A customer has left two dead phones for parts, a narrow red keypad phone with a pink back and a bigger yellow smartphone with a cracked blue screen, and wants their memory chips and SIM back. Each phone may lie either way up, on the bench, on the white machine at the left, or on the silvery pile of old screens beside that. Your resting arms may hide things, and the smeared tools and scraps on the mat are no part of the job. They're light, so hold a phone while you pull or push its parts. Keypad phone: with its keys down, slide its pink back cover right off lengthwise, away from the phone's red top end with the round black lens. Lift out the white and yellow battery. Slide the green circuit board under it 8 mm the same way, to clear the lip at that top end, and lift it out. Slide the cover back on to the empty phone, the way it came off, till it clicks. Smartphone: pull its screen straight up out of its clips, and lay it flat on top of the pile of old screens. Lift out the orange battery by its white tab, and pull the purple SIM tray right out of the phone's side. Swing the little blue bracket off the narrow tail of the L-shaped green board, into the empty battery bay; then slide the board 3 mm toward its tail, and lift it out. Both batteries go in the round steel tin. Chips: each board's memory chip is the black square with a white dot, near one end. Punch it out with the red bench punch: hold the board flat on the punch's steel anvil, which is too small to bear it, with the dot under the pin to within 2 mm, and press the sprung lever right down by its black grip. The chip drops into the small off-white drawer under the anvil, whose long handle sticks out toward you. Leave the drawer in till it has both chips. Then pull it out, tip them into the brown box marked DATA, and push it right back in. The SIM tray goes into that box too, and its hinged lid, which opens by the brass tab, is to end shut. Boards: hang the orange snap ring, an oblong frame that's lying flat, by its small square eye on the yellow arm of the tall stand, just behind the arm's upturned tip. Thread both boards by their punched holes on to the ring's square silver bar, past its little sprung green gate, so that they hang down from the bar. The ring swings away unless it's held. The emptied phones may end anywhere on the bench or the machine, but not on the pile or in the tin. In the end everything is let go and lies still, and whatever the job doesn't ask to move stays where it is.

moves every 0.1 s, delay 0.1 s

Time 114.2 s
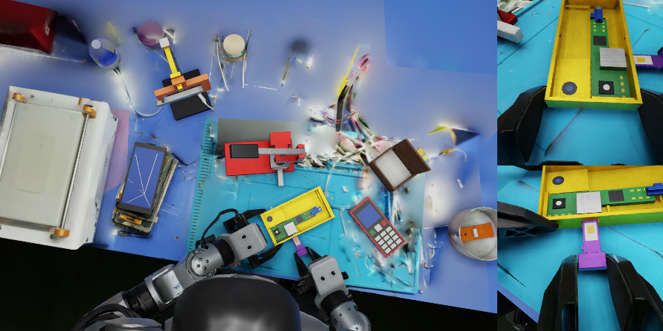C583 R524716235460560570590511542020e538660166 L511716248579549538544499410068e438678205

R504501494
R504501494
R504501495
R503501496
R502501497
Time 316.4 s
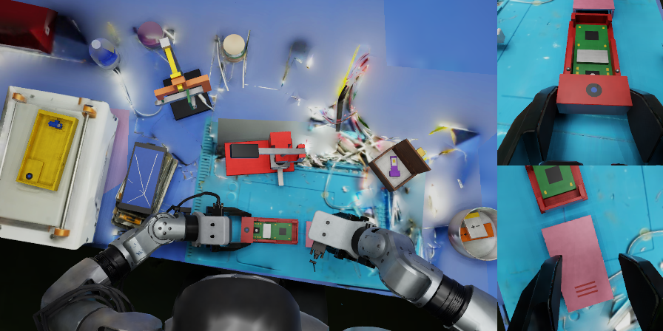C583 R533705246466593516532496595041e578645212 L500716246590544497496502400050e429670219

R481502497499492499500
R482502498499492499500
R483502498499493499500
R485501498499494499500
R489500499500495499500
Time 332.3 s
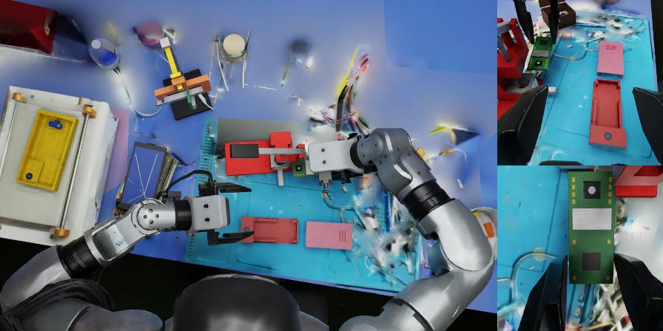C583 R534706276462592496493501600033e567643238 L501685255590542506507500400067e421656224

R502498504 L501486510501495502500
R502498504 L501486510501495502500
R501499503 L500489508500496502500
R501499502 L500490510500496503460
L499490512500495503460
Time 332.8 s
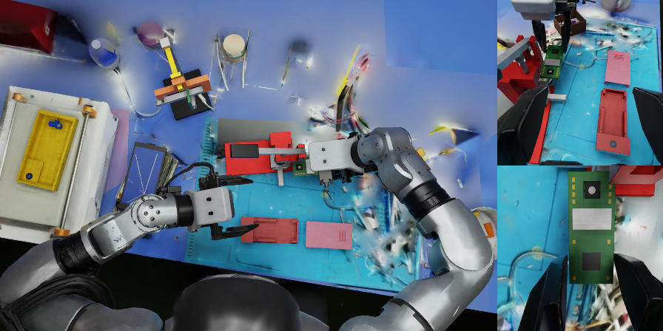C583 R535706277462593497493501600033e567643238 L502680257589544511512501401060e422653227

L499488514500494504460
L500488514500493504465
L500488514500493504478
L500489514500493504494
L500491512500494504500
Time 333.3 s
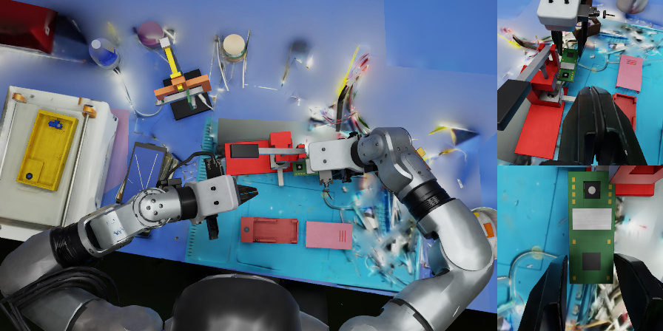C583 R535706277463593497493501600033e567643238 L502674263585548519520502402000e423651232

L499492514499493505500
L498494517498492506500
L497494520498490506500
L496495520497490507500
L496498514497492505500
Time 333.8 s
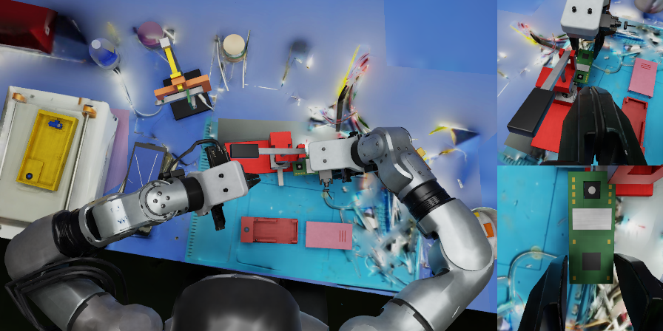C583 R535705277462593497493500600033e567643238 L503671268580554525528503404000e426649237

L494501514496492506500
L493502517496490507500
L493500520496489508500
L493502516496491507500
L492506514495492506500
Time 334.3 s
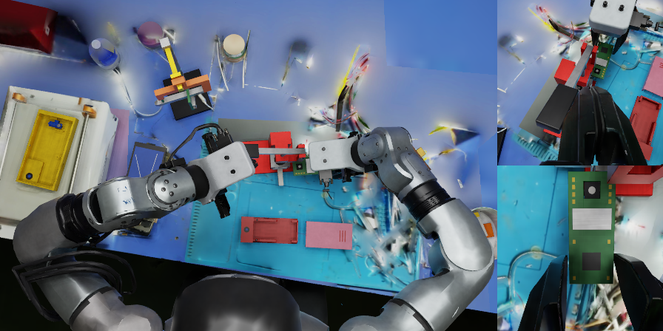C583 R535705277462593497493500600033e567643238 L501671274570563532540502408000e430646243

L491508513496493505500
L491509513496493505500
L491507513497493505500
L494507509498495503500
L494507506500497502500
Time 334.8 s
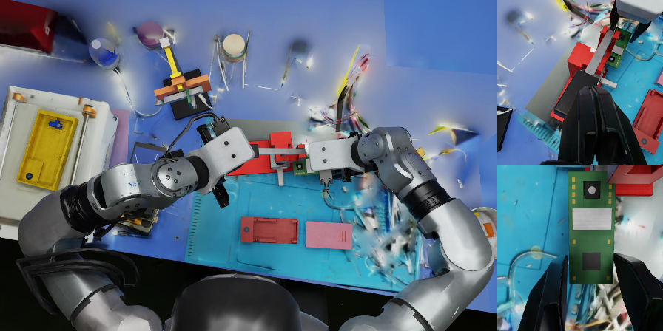C583 R535705277463593497493500600033e567643238 L497675277563570533547500412000e431646244

L495507505
L496506506
L495506505
L495505505
L495504505
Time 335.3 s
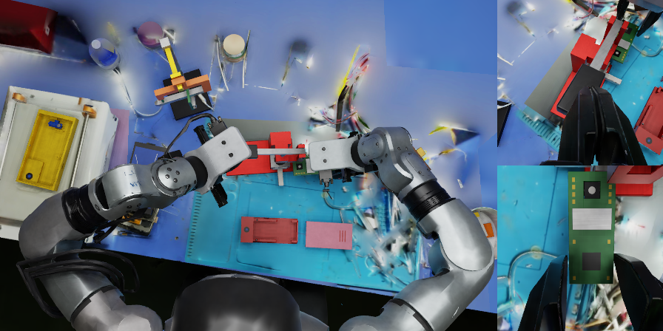C583 R535705277463593497493500600033e567643238 L496678278563570534548499412000e430647243

L496504505
L496504505
L496504505
L495504505
L495504505
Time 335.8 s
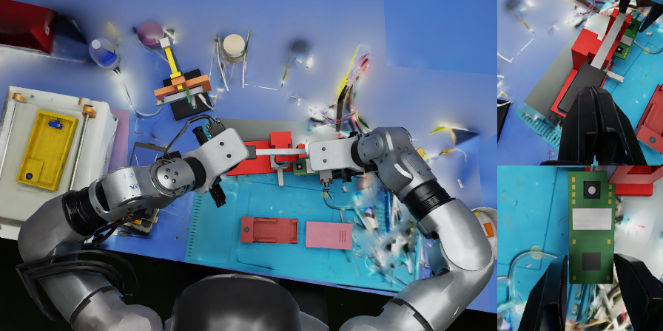C583 R535705277463593497493500600033e567643238 L496680278563570534548499412000e430648242

L495504505
L496504504
L495504504
L495504504
L495504505
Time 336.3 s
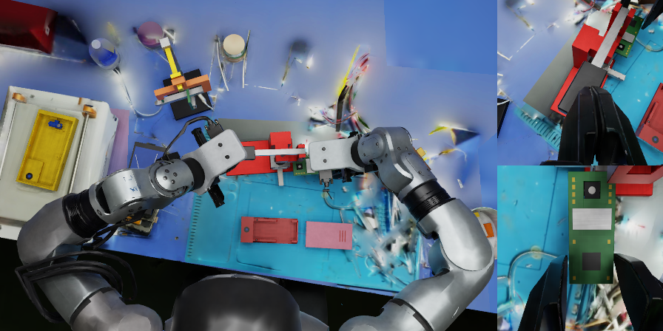C583 R535705277463593497493500600033e567643238 L495682278563570534548500412000e429649242

L496504505
L495504505
L496503505
L496501505
L497500504
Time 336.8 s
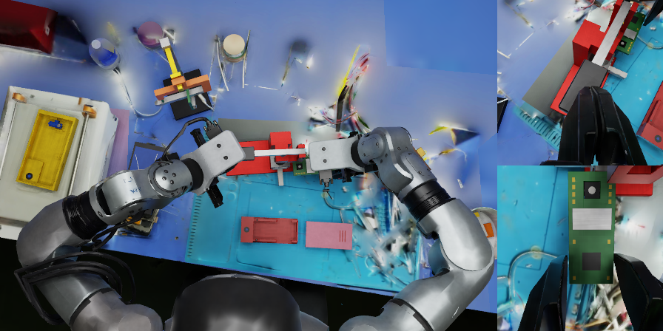C583 R535705277463593497493500600033e567643238 L495683278563570534548499412000e429650241

L497500504
L497500504
L497500504
L497500504
L497500504
L497500504
L497500504
L497500504
L497500504
L497500504
L497500504
L497500504
L497500504
L497500504
L497500504
L497500504
L497500504
L497500504
L497500504
L497500504
L497500504
L497500504
R497500503 L497500504
R494500505 L497500504
R492501506 L497500504
R494502504 L497500504
R494502503 L497500504
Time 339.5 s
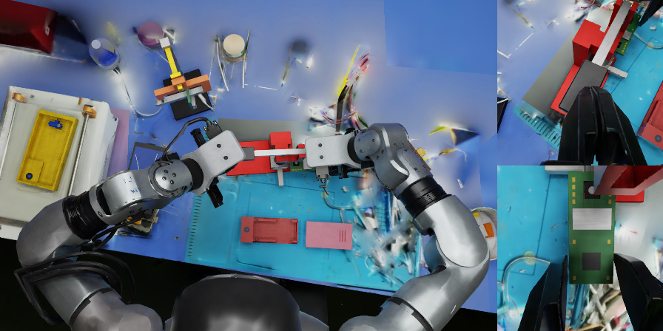C583 R532705279462592498493500600033e566644240 L495683278563570534548500412000e429650241

R494502502 L497500504
R493502502 L497500504
R494502501 L497500504
R495502501 L498500503
R496501500 L498500502
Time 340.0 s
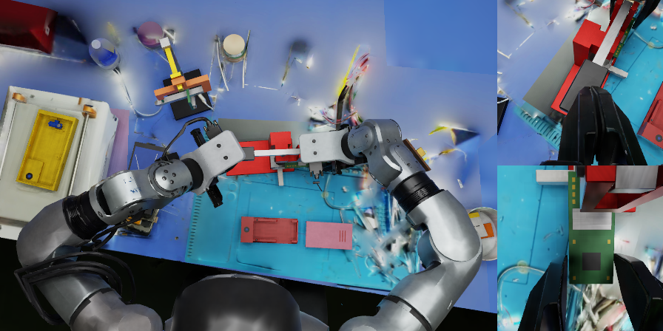C583 R530705281462593498494500600033e564644241 L494683278563570534548500412000e429650241

R496502500
R495502499
R494502499
R495502500
R494502499
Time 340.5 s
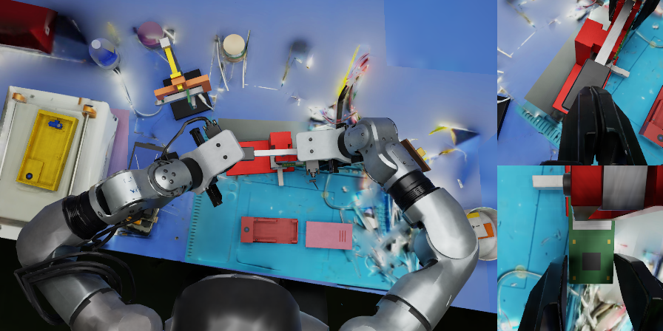C583 R529705281462593498494500600033e563645242 L494683278562570534548500412000e429649241

R494502499
R495502500
R495501499
R495502499
R496502499
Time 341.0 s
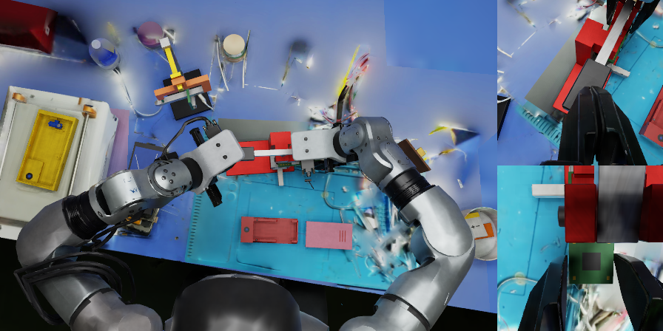C583 R527706281462593497494500600033e562645243 L494683278562570535548500412000e429649241

R494502499
R495502499
R496502499
R498501499
R498501499
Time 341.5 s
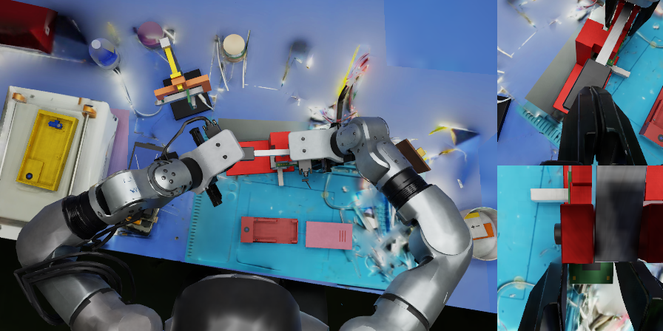C583 R526706281463593497494500600033e562645243 L494683278562570535548501412000e429650241

hold
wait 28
L499509501
L498518502
L499525502
L501526500
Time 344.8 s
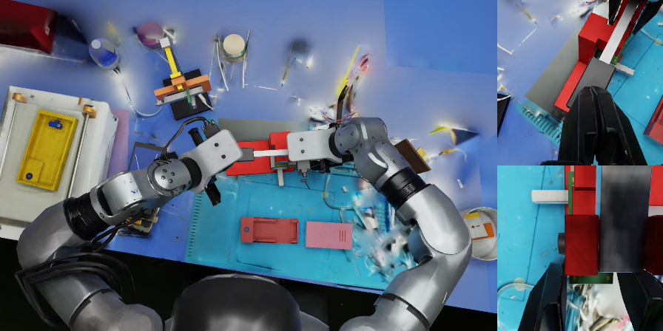C583 R526706281463593497494501600033e561645243 L493687279562570535549500413000e429651240

L504525500
L505523499
L507522499
L507523498
L505516498
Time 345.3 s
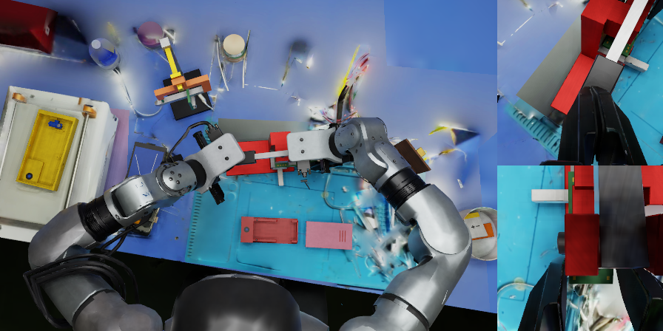C583 R526706281463593497494501600033e561645243 L494697280561570536550501413000e430656239

L503508498
L502504496
L502504495
L499494495
L496483495
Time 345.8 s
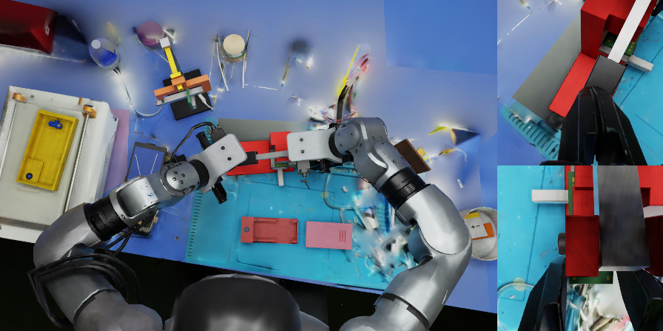C583 R526706281463593497494500600033e561645243 L495698280562570537550502413000e431657239

L496473494
L499468495
L503467495
L505467495
L504480495
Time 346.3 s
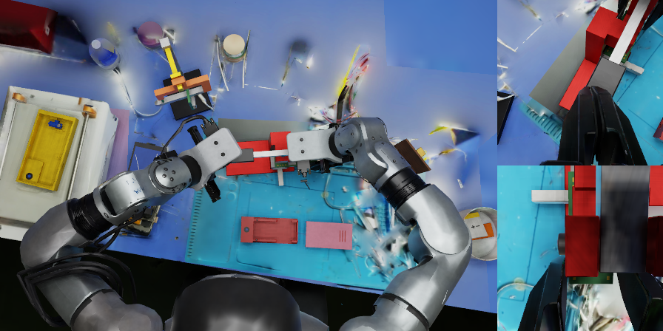C583 R526706281463593497494500600033e561645243 L493685281561570537550503413000e429652240

L503492494
L501500495
L502500496
L502500497
L501500497
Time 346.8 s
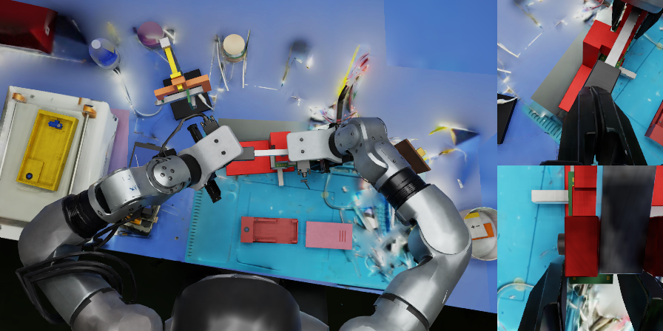C583 R526706281463593497494500600033e562645243 L493683280561570536549502413000e429650241

L502500497
L502500497
L502500497
L502500497
L502500497
L502500497
L502500497
L502500497
L501500497
L502500497
L502500498
L501500498
L501500498
L501500498
L501500498
hold
L501500498
L501500498
L502500498
R505499497
R510497494
R513497491
R512497490
R508496488499500502490
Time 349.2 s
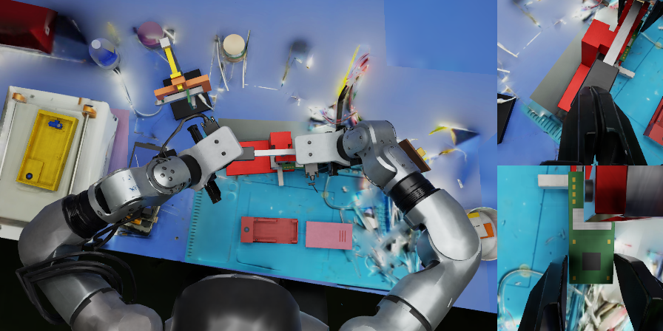C583 R530705279464593498494500600033e565644240 L493683279561570536549501413000e429650241

R505495486499500503490
R503494485499500504490
R503493484499500505490
R502494486499501504490
R487483482500502511490 L505487500
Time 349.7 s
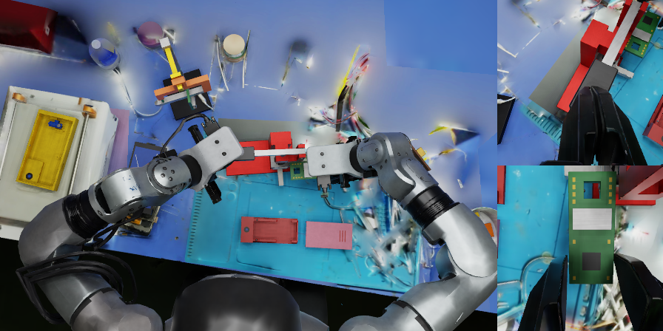C583 R534702273460592498494500600033e570641235 L494683279562570536549501413000e430649242

R472472477500503518490 L509474501
R465465475500505523490 L512464502500499496500
R462465477500506524490 L510463503500497493500
R471472484500506520490 L505473504500495491500
R478479489501506516490 L503481504501495489500
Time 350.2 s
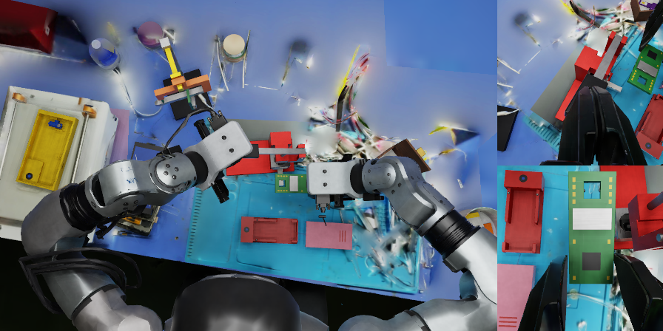C583 R523691266439579503501497600033e574637228 L498672279564567536549500413000e431646245

R484484493501506513490 L500488505502494488500
R486486494501506511490 L499488507504494488500
R487483496502509513490 L499484508505493485528
R487482497503512516490e506500483 L498481509505492482528
R489482501504515518490e506501482 L497479508505490480521
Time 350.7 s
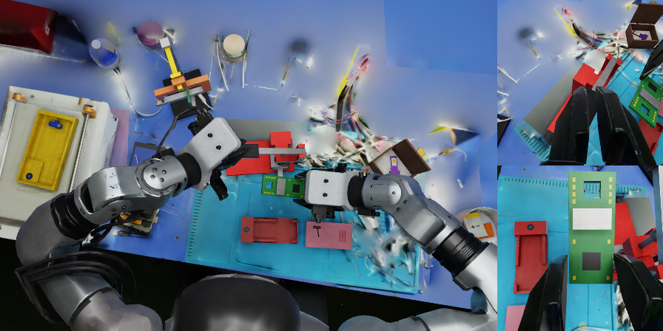C583 R517684263426565515515495599033e577635223 L498668280573554543556489418024e428650240

R489481507506516517490 L498478507506490479500e494520480
R493482514508517515490 L497479506505489479500e496522479
R496486514507517514490 L496480506506489479500
R499490516507517512490 L495481505506489481500
R500491516507516511490 L495484503506490483500
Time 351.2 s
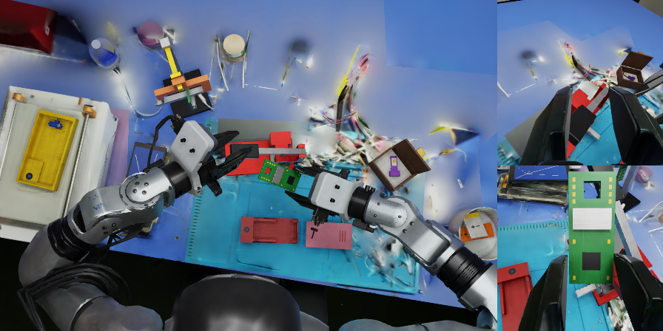C583 R515678269421546540540489591033e578636218 L497663281578531555562473427028e426658231

R500494514506513509490 L496486502505492486500
R499494513505511507490 L495489502504492488500
R498495514506510506490 L495490501504493489500
R499496515506510505490 L495492500504492489500
R499497512505508505490 L496493500504494491500
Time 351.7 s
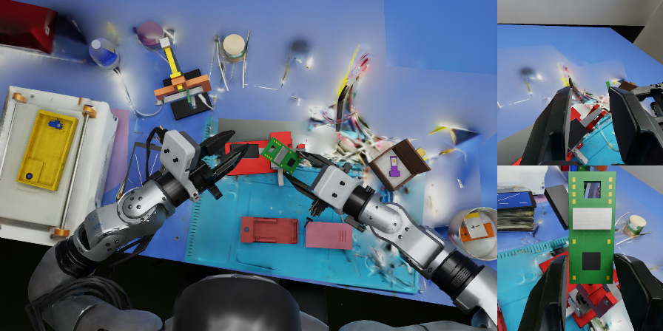C583 R514674275425532558556485582033e578639217 L495660281576514564564463433028e426665224

R498496510504507503490 L497494499503495492500
R493494508503505503490 L496496499503496494500
R490493507503503503490 L497496499503496494500
R489493507503502503490 L497496499503496494500
R490493507503503503490 L497496498503496494500
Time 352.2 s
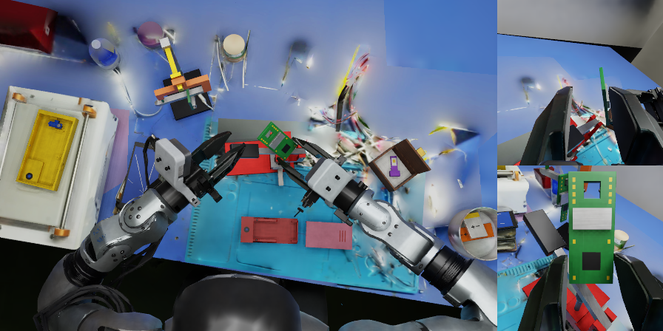C583 R512671280428525564562483576033e577643219 L494659281573506568564458435028e428668219

R490493507503503503490 L497498498502497494500
R492495505502502502490 L498497498502497495500
R491495502 L498498498502498496500
R491496500501500501490e497508502 L498499497502498496500
R490495498e497508502 L499499497502498496500
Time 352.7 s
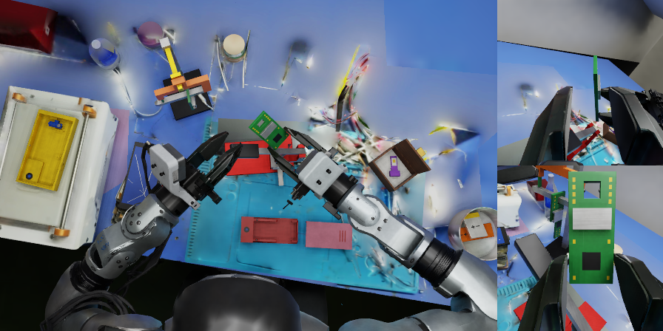C583 R508668283429520567565482574033e575646222 L493658281570499572563454438028e430671215

R492495499500499502490 L499499498502498497500
R493496499 L500499497501499497500
R492496499500498501490 L500500497
R493497498 L500500497501499497500
R494498498 L500500497
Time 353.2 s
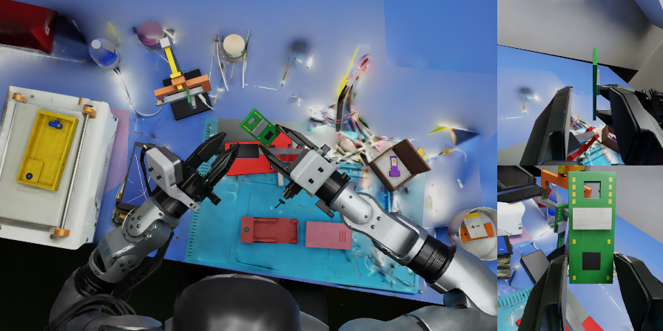C583 R505665284428518567564481575033e574648224 L492657281568495573563453438028e431672213

R494498498499499502490 L500500497
R494498498 L501500497500500498500
R495499499 L501500497
R495499499 L501501497500499498500
R495499498 L501501496
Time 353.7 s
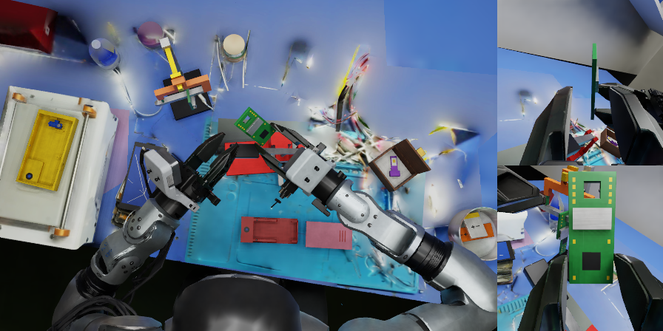C583 R503663284427517566564481575033e574648225 L492657280567493574563451439028e431673212

R495499498499499501490 L501501496501499498500
R495499498 L501500497
R495499498 L501500497e498498497
R495500498498499501490 L501501497500500498500e497497498
R495500498 L500501497
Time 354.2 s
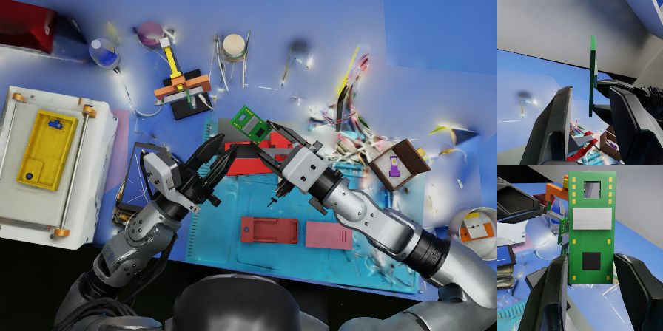C583 R501662284426516566563481575033e573649226 L491657280566491575563451439028e432674211

R495499498499499502490 L500501498
R495500498 L500502498500500499500
R497500498 L500502498
R498501498 L500502498
R499502498 L501502498
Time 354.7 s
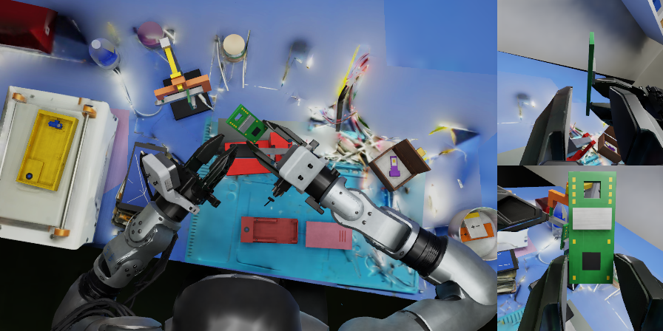C583 R500661284426515565563482576033e573649227 L491657280565489575562450439028e431673210

R499502498 L501503498
R499502498 L501503498
R499502498 L501502498
R499502498 L501502498
R499502498 L501502498
R499502498 L501502498
R499502499 L501502498
R499502499 L500501498
R500502499
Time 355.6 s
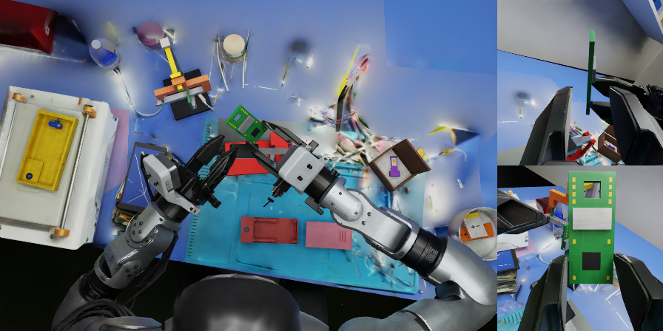C583 R500661284425515565563482576033e573649227 L491657280565489575562450440028e431673210

hold
hold
hold
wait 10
L506500507500502498500
L510499512499503497500
